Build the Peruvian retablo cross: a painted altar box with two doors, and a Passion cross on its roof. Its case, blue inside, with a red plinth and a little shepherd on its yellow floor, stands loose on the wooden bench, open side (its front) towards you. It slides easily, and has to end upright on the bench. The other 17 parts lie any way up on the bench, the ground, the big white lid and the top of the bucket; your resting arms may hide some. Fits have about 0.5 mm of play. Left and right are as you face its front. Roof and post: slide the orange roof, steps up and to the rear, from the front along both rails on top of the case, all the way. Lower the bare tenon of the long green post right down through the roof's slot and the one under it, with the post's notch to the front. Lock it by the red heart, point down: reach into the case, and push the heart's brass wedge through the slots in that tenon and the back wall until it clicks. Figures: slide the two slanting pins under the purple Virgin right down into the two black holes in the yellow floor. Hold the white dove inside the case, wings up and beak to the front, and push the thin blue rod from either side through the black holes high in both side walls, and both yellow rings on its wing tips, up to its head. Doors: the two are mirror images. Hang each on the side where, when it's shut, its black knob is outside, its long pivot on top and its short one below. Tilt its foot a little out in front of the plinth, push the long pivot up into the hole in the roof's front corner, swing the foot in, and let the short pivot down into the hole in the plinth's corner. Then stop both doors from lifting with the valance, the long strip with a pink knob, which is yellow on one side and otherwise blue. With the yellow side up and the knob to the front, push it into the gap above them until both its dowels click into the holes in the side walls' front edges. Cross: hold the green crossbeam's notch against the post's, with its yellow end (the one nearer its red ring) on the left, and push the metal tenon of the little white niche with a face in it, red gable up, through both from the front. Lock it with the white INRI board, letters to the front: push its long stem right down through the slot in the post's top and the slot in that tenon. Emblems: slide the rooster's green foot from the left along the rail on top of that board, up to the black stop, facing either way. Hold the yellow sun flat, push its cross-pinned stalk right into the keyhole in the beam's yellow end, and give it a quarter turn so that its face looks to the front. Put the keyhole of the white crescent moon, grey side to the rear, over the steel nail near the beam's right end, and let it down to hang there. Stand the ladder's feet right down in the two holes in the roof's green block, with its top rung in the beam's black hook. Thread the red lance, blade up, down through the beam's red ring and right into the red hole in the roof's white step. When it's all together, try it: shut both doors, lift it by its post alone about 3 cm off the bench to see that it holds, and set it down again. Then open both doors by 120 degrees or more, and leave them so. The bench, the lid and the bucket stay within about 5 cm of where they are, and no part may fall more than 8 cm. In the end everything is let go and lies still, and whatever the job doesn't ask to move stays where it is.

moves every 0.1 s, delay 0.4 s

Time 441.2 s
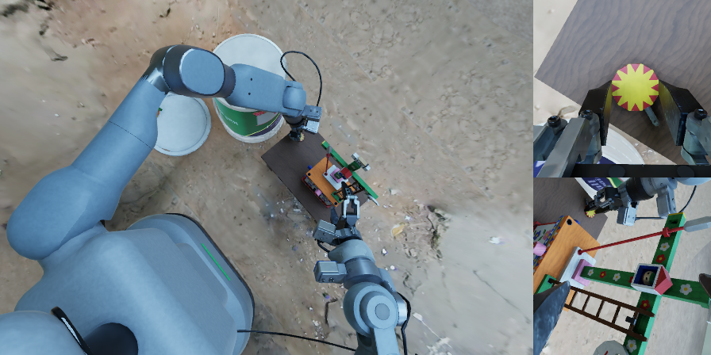C582 R544683266500560580511420559100e552619117 L531765328517598488472493404036e455624320

R497502507505504505500 L501473502503502498490
R497502508505504505500 L501472500505505498490
R496502507505503505500 L499475498508508497490
R496501507505504505500 L499477498511510496490
R497502507505504505500 L497480496511511496490
R495502508505503505500 L498481494512512496490
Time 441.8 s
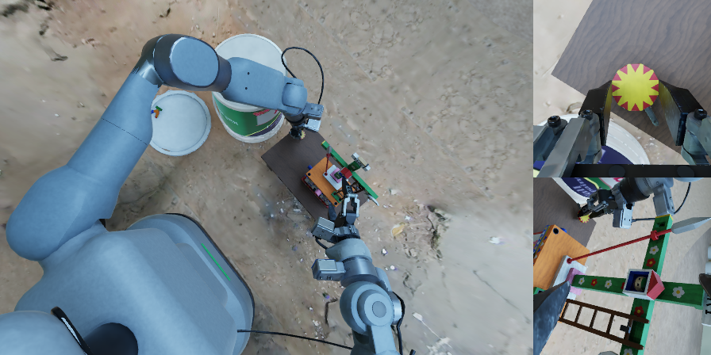C582 R543682269500553585518417553100e552620118 L531758329518598490470496405036e453619322

R496502508505504505500 L498481496512513496490e499475498
R497502507505504505500 L497482494512513496490e499476497
R496502507505504506500 L498482497513513495490
R497502508505504506500 L498483493512513495490
R497502508505503505500 L497482495511513495490
